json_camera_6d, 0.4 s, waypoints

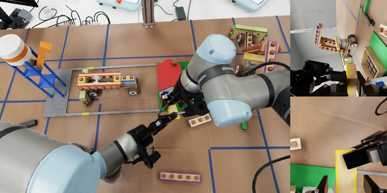R 100 35 685, -20 44 87, -95 14 -28, 55. L 100 73 678, 81 -45 38, -17 43 89, 16. Camera 828, -5 -41 -91
{"right": {"position": [0.100, 0.035, 0.685], "rotation": [0.246, 0.886, -0.393, -0.949, 0.139, -0.282], "gripper": 0.055}, "left": {"position": [0.100, 0.073, 0.678], "rotation": [0.559, 0.783, -0.272, -0.172, 0.431, 0.886], "gripper": 0.016}}

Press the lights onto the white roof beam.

{"right": {"position": [0.099, 0.037, 0.686], "rotation": [0.247, 0.883, -0.400, -0.949, 0.137, -0.283], "gripper": 0.016}, "left": {"position": [0.101, 0.073, 0.678], "rotation": [0.555, 0.788, -0.266, -0.183, 0.428, 0.885], "gripper": 0.000}}
